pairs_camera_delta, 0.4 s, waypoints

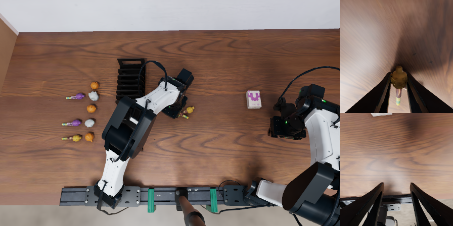R 392 75 795, 1 34 94, 99 10 -4, 50. L 24 -8 938, 8 31 95, 53 -82 22, 28. Camera 899, -1 -34 -94

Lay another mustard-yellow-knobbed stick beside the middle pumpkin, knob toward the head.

R: position x=+0 y=+0 z=+0 grip=+1 | L: position x=+0 y=+0 z=+0 rotation rx=+0.0 ry=+0.1 rz=+0.2 grip=-8
